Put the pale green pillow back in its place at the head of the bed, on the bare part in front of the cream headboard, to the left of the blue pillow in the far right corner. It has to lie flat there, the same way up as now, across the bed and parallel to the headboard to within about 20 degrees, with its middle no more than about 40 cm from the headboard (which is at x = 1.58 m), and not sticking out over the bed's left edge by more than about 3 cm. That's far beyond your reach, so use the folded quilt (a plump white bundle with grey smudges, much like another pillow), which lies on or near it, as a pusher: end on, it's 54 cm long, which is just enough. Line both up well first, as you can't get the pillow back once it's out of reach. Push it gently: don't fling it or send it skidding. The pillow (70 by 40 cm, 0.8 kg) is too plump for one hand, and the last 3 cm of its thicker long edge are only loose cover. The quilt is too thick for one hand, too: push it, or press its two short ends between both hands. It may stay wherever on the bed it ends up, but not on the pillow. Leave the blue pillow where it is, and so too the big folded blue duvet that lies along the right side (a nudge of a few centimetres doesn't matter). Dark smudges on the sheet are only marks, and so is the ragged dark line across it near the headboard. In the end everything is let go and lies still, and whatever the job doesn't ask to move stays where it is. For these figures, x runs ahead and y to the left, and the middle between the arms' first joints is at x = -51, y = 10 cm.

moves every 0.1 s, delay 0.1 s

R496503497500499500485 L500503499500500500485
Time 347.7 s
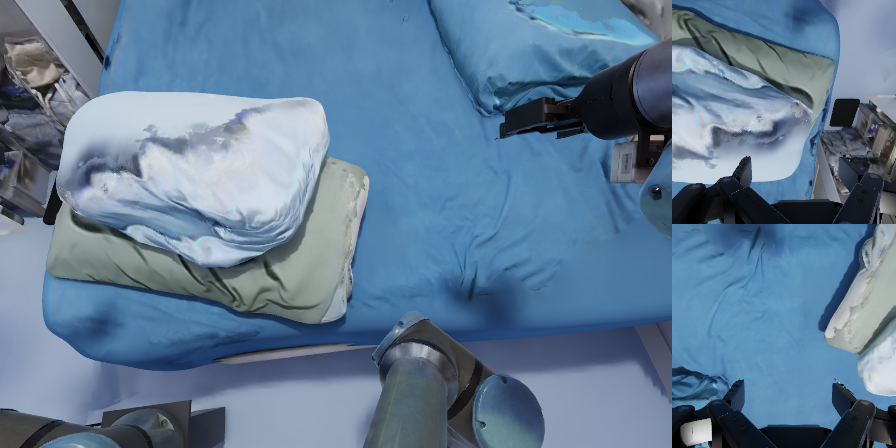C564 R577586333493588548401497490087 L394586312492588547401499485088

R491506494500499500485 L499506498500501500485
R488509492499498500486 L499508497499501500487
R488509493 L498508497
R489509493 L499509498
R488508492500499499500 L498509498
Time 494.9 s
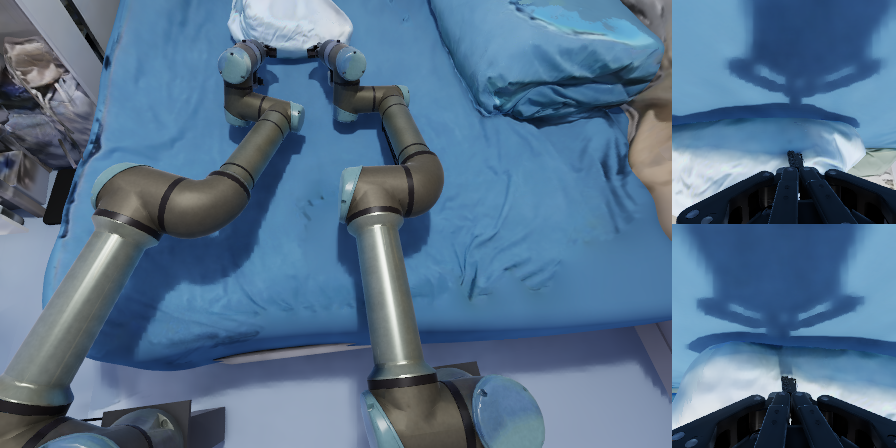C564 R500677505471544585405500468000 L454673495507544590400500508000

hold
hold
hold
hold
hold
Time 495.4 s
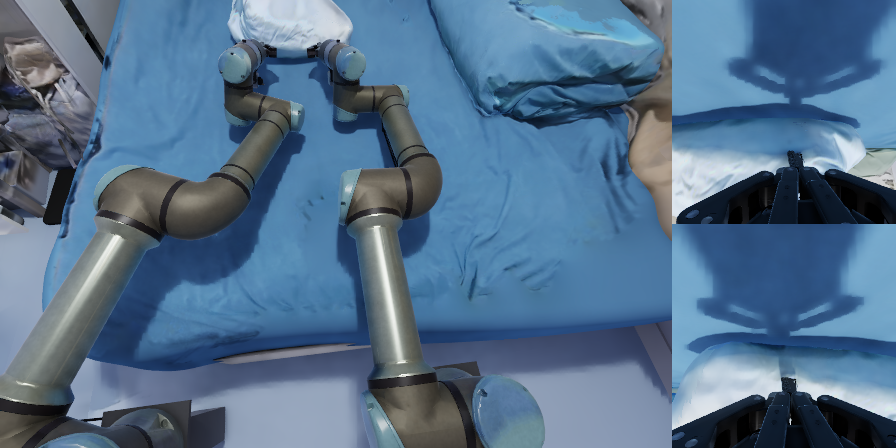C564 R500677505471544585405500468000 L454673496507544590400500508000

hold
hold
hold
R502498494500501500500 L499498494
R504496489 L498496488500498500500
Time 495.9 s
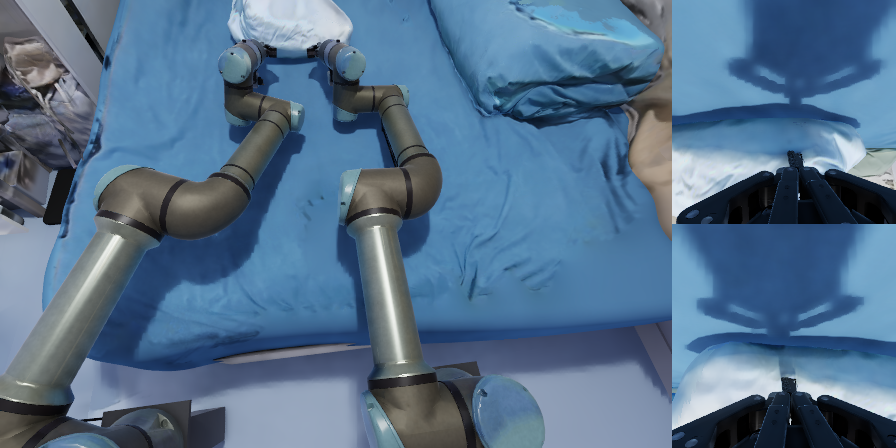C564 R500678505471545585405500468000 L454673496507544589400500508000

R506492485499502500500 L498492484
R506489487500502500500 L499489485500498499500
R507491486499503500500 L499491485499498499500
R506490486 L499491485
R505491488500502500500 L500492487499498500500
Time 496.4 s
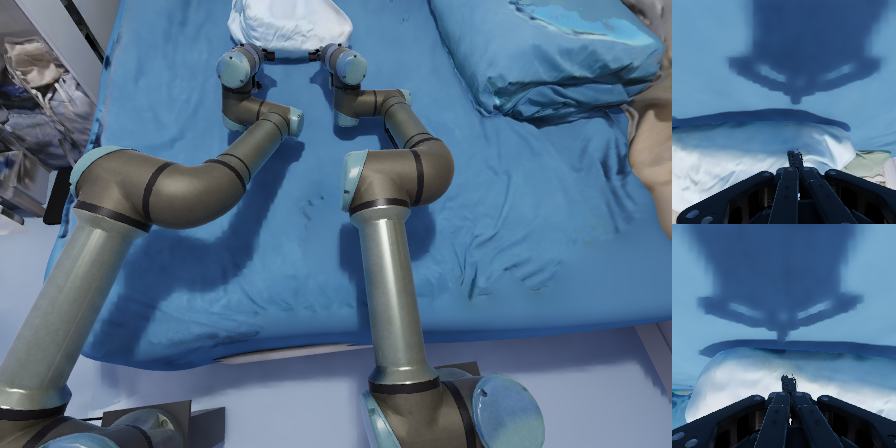C564 R502676498474546585404500471000 L453672489504545589400500505000

R505490489500502500529 L499491488499499500529
R506489489499502500529 L499489488499498500529
R505487487499502500528 L499487487500498500527
R506487488500502500514 L499487486500498500514
R507488488500502500500 L498488486500498500500
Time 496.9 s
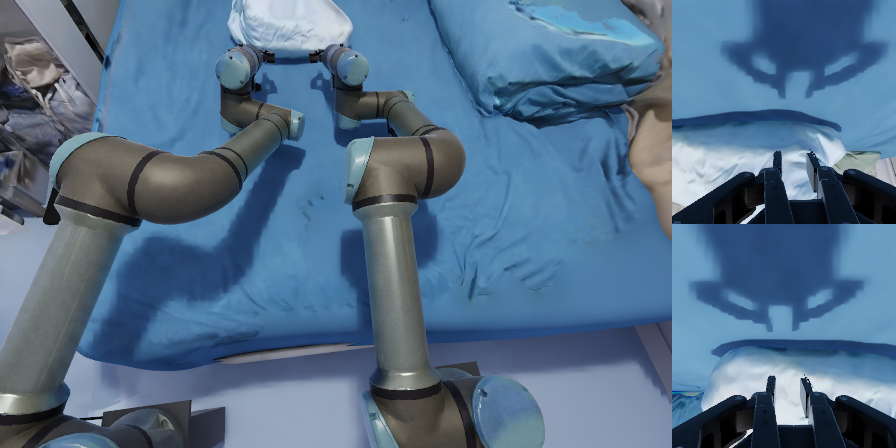C564 R504673493477547585404499474028 L452669483502547588400500502029

R506488488499502500500 L498488486
R505489489 L499489489499498500500
R506487490500502499537 L499488490499498500537
R505486490500502499537 L499487490499498500537
R506484490500503500536 L498485488500498499535
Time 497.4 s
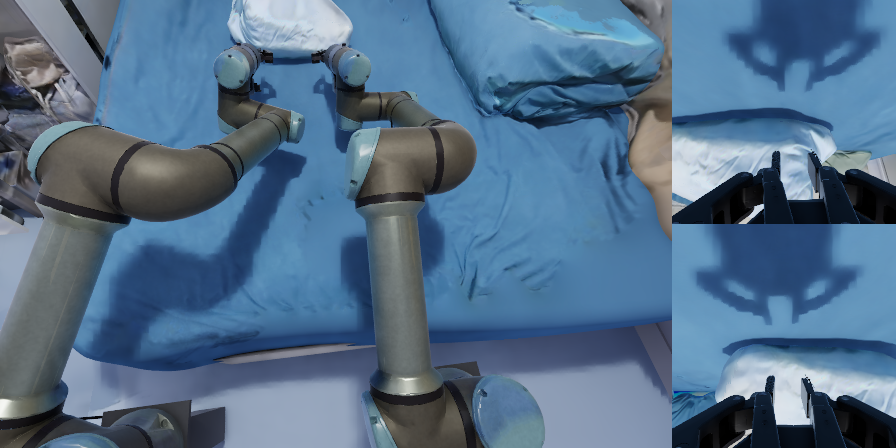C564 R507670487479548585403500477036 L451665477499548588400500499037

R505485490499502500523 L498484489499498499521
R505485490499502500510 L498485489499498500508
R506485490 L499486489
R505486491500502500500 L499487490500499500500
R505485492500502500522 L499485491500498499522
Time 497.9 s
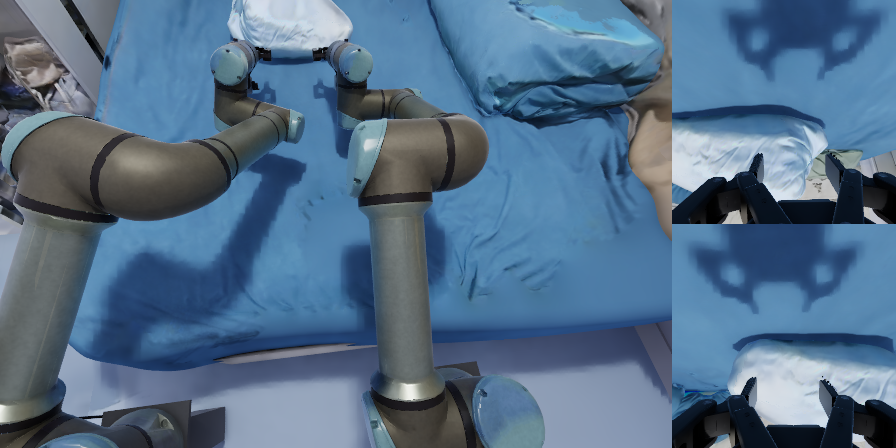C564 R509664483482550585402499480065 L450660472497550587400500496066

R506484493499503500522 L498484492499498499522
R505483493499502500521 L498484491499498500521
R505483493499502500508 L498484492499498500507
R505484492 L498484492
R505483492499502500500 L499483492
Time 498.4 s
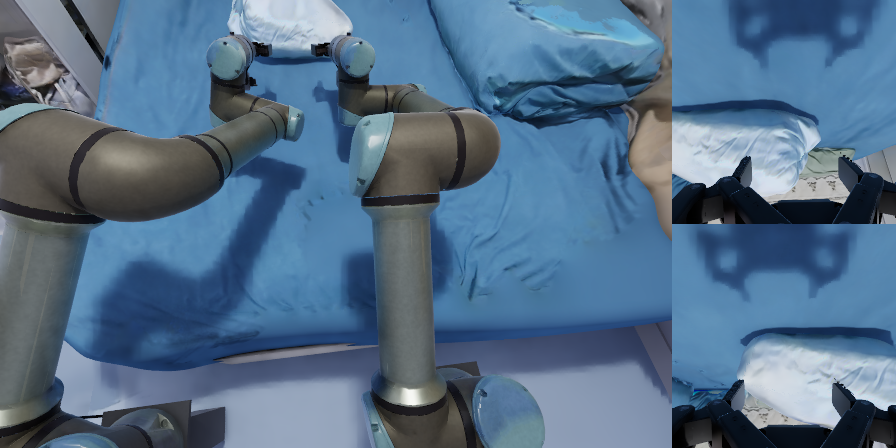C564 R511658479485551585401499483087 L449654468494551586400500493087

R505485493 L499485492500499500500
R506484495500502499500 L498485493499498500500
R505484495500502499500 L498484494
R505482495 L498482494499498500500
R504482494499502500500 L499482494
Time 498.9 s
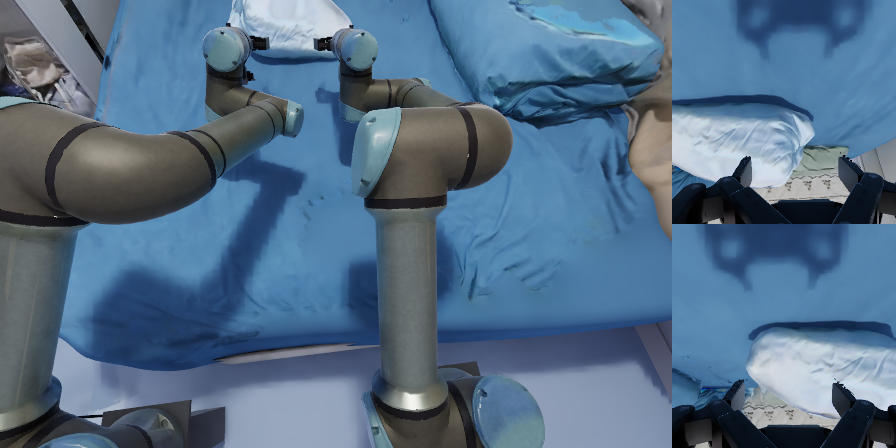C564 R513652476488552585401500486087 L447648465492552585400500491087

R504482494 L498483494499498500500
R505482495499502500500 L498483494
R503485496 L498484494500498500500
R503490498 L500490496
R501495498 L500495499
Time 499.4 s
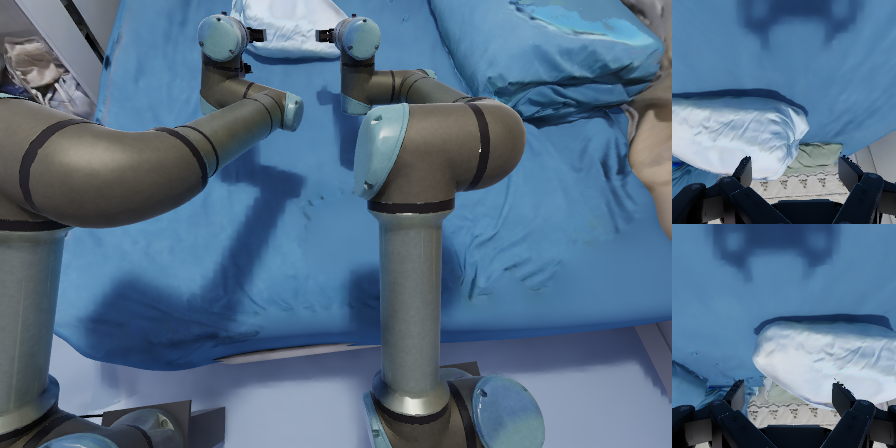C564 R515646474490553584401500488087 L446642462490553584401500489087

R501497499 L501498500
R501497500 L500498500
R501497500
R501497500
R501497500
hold
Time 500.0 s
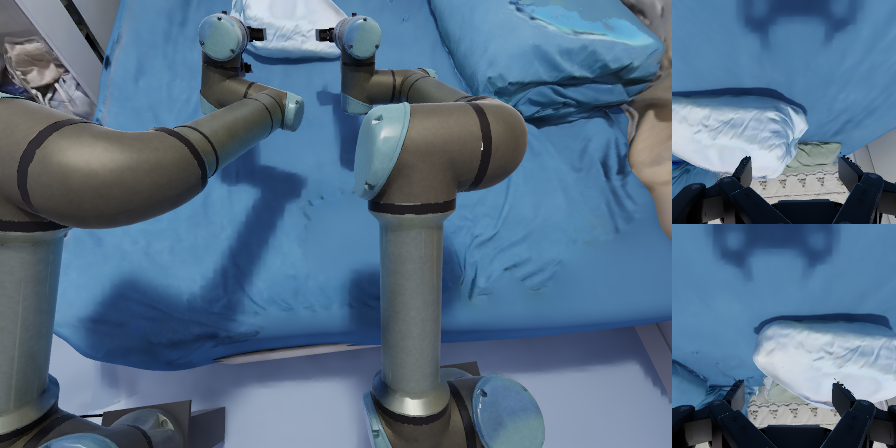C564 R515645474490553584401500488087 L446641462490553584401500488087

hold
hold
hold
hold
hold
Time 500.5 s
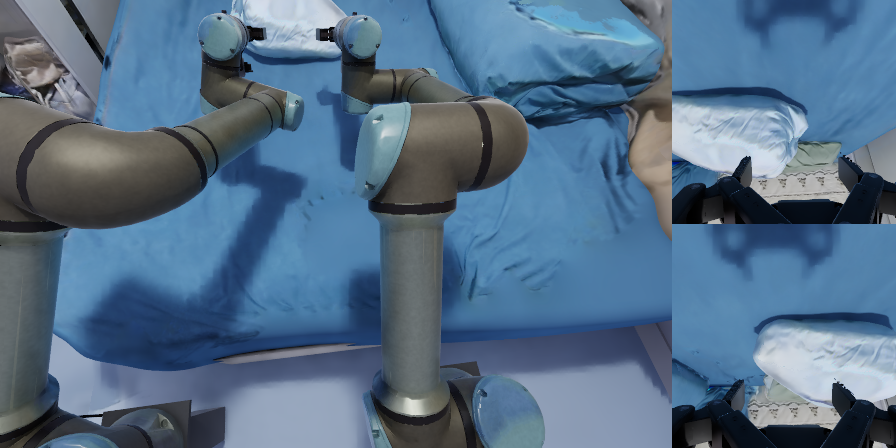C564 R515645474490553584401500488087 L446641462490553584401500488087

hold
hold
hold
hold
hold
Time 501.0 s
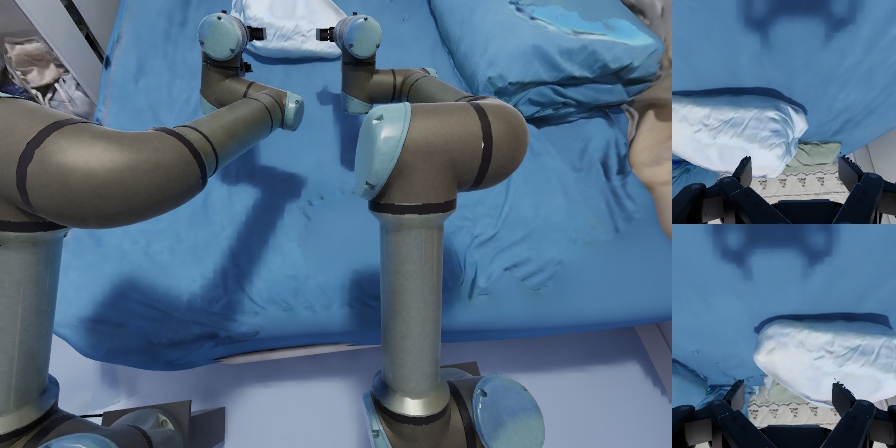C564 R515645474490553584401500488087 L446641462490553584401500488087

hold
hold
hold
hold
hold
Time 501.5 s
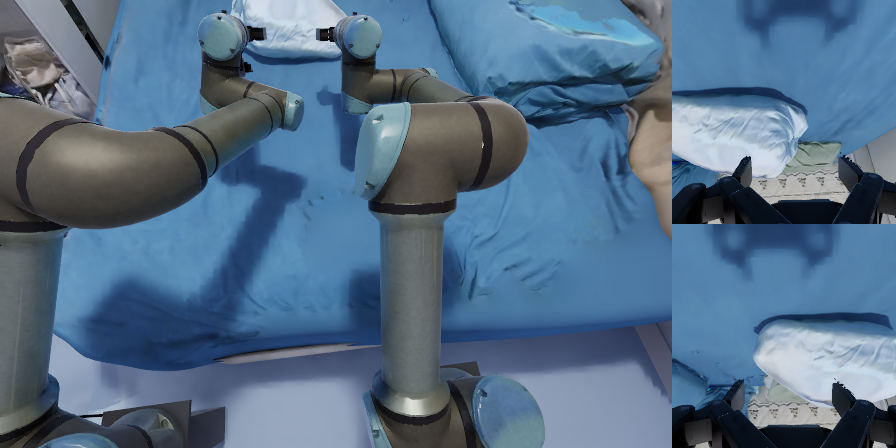C564 R515645474490553584401500488087 L446641462490553584401500488087

done
